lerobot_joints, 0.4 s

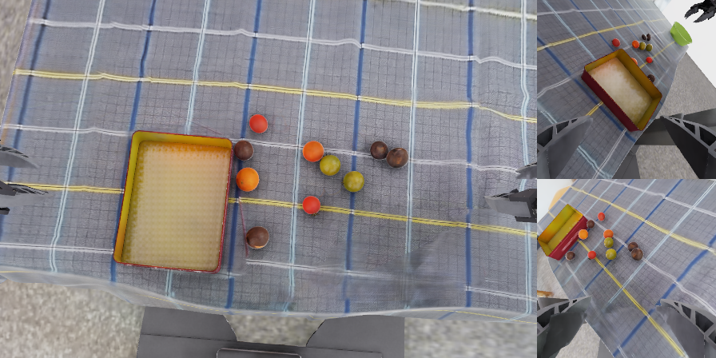R joints -55 -10 41 -83 50 35 62, 382 -352 192, 15 59 -79, 64 -67 -37, 79. L joints 99 -16 -89 -80 -39 32 -81, 326 355 195, 10 -74 -67, -66 -55 51, 79. Camera 148 -12 1035, 25 2 -97, 10 -100 0
{"right_j1.pos": -55.4, "right_j2.pos": -9.9, "right_j3.pos": 40.7, "right_j4.pos": -83.4, "right_j5.pos": 50.5, "right_j6.pos": 35.1, "right_j7.pos": 62.4, "right_grip.pos": 100, "left_j1.pos": 98.5, "left_j2.pos": -16.1, "left_j3.pos": -88.9, "left_j4.pos": -80.3, "left_j5.pos": -38.8, "left_j6.pos": 32.0, "left_j7.pos": -80.8, "left_grip.pos": 100}

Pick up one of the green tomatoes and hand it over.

{"right_j1.pos": -55.9, "right_j2.pos": -10.4, "right_j3.pos": 40.6, "right_j4.pos": -84.7, "right_j5.pos": 50.9, "right_j6.pos": 35.1, "right_j7.pos": 60.4, "right_grip.pos": 94, "left_j1.pos": 98.6, "left_j2.pos": -15.8, "left_j3.pos": -88.7, "left_j4.pos": -80.3, "left_j5.pos": -39.1, "left_j6.pos": 31.9, "left_j7.pos": -80.6, "left_grip.pos": 100}
